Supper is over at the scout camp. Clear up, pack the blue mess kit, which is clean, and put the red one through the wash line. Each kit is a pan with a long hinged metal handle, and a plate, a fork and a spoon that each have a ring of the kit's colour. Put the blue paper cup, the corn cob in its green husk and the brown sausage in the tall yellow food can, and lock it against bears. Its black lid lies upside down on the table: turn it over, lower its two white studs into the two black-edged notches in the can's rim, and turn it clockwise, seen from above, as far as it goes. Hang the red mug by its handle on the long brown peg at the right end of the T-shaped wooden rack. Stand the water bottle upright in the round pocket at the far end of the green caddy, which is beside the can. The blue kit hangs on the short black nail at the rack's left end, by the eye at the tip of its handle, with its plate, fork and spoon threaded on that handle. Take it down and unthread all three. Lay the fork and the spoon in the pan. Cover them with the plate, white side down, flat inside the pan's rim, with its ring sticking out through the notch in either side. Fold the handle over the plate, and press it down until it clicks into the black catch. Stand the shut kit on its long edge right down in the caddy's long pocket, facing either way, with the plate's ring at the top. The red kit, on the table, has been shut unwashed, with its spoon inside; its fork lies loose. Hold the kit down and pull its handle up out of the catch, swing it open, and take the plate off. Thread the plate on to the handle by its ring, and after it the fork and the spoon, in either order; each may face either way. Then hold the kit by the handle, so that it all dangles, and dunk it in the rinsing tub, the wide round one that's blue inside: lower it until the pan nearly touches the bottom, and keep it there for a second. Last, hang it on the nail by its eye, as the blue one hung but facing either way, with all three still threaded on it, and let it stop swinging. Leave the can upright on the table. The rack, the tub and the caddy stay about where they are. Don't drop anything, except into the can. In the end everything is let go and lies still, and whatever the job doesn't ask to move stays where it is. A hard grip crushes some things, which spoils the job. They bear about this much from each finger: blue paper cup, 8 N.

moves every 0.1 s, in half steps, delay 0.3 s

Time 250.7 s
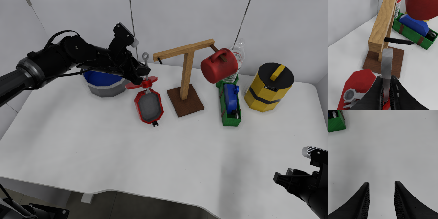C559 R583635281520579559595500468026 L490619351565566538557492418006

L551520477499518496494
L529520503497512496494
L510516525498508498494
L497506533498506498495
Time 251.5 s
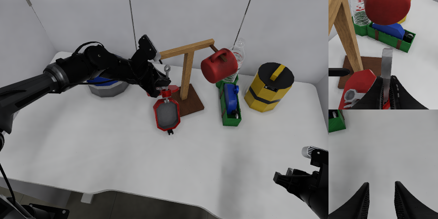C559 R583635281520579559595500468026 L504625346574562527540493408006

L505500491495506497495
L503500491496506499495
L501502494496504499495
L501500494
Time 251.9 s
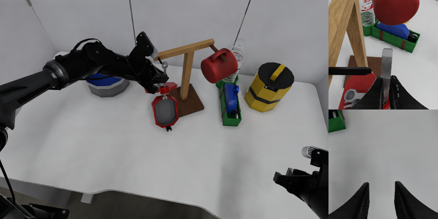C559 R583635281520579559595500468026 L503625348574562528540493409006

hold
hold
hold
hold
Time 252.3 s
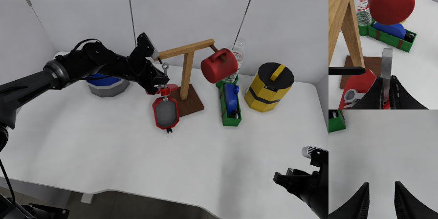C559 R583635281520579559595500468026 L504625347574562525538492408006

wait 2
L494502503
L491502508
L487504508
L488504510
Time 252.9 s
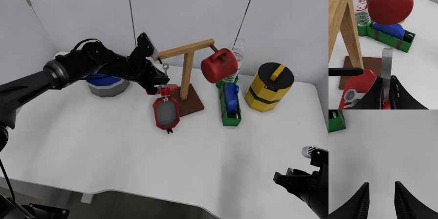C559 R583635281520579559595500468026 L504625346575562525538491408006

L491504510
L493506509
L497504505
hold
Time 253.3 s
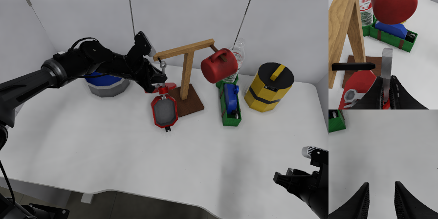C559 R583635281520579559595500468026 L502625348575561525538492408006

hold
hold
L501502504
L499504508
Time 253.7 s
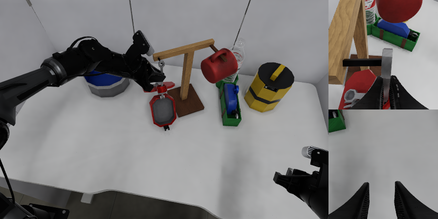C559 R583635281520579559595500468026 L501625349575562525538492408006

L496504513
L494504515
L494506513
L497508509
L499506504
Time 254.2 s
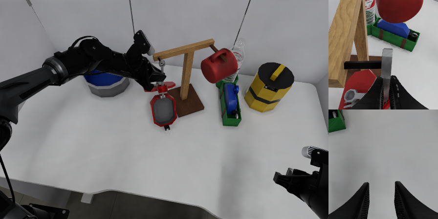C559 R583635281520579559595500468026 L501626350575562525538491408006

hold
hold
hold
hold
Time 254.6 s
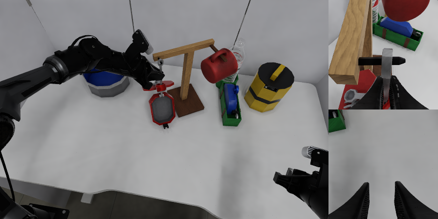C559 R583635281520579559595500468026 L500627352575562525538491408006

L500500500500500500514
L500500500500500500510
L500500498500500500506
L498506498
L497508496
L497506496
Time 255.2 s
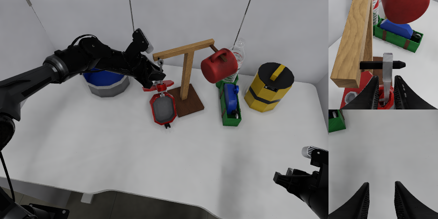C559 R583635281520579559595500468026 L501626352575561525538491408016

L485508492
L471508487
L458506481
L450504480
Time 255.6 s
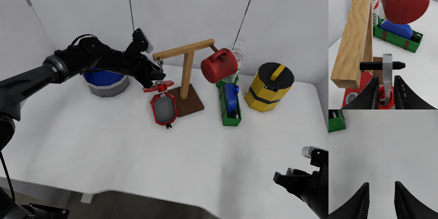C559 R583635281520579559595500468026 L501626352575561525538491408015

L428490471
L409478463498500500500
L392482449495486505500
L387492442491472508500
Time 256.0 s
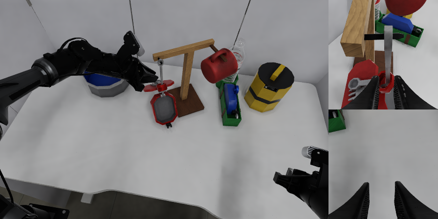C559 R583635281520579559595500468026 L493626350575561526539492408015

L382510435486456512500
L377524433485444517500
L370532437487436516500
L366534439488434516500
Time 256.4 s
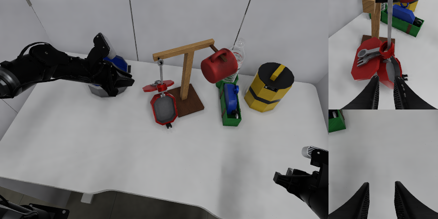C559 R583635281520579559595500468026 L476622342571563532547491412015

L366536439490436514500
L366536439490436514500
L370538439492436513500
L370538439492436513500
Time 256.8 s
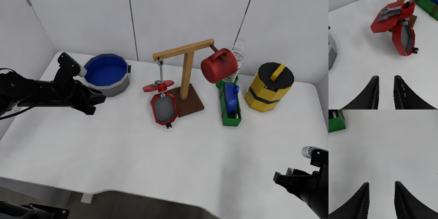C559 R583635281520579559595500468026 L456625329552571547573490433015

L381538443494440513500
L392536447494444511500
L411532452491454510500
L424530458491462510500
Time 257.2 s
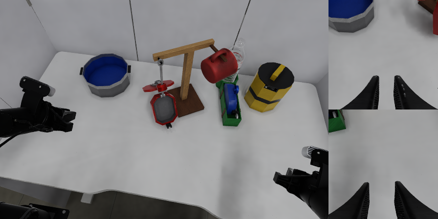C559 R583635281520579559595500468026 L435630318528577558593494463015

L444524469493472507500
L460520476495478507500
L475512486497486505500
L485508492499492504500
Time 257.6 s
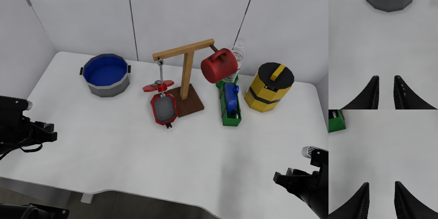C559 R583635281520579559595500468026 L421634311509579560599498487015

L493506497
L498506498
L498506498
L498506498
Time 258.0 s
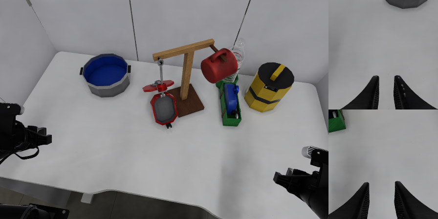C559 R583635281520579559595500468026 L417635309503579561600500496015

L498504500
hold
hold
hold
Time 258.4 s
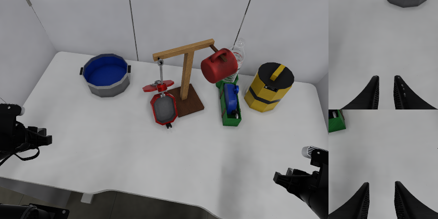C559 R583635281520579559595500468026 L417635308502579561600500496015

hold
hold
hold
hold
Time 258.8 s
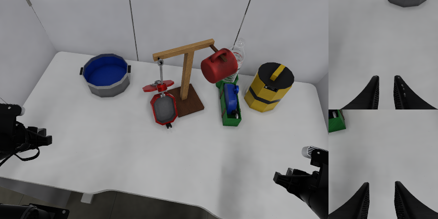C559 R583635281520579559595500468026 L417635308502579561600501496015

hold
hold
hold
hold
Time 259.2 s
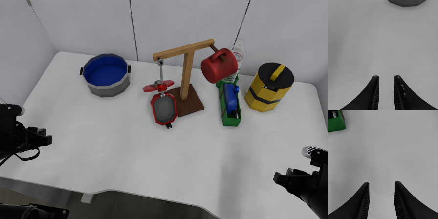C559 R583635281520579559595500468026 L417635308502579561600501496015

hold
hold
hold
hold
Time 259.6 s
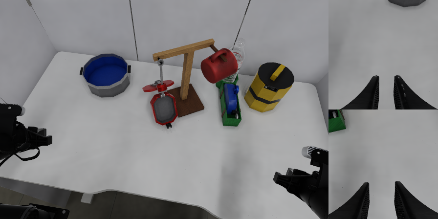C559 R583635281520579559595500468026 L417636308502580561600501496015

hold
hold
hold
hold
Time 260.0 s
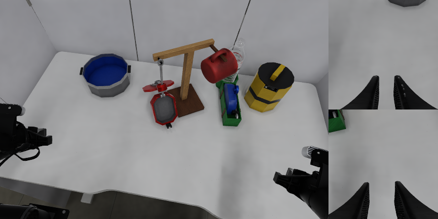C559 R583635281520579559595500468026 L417636308502580561600501496015

done
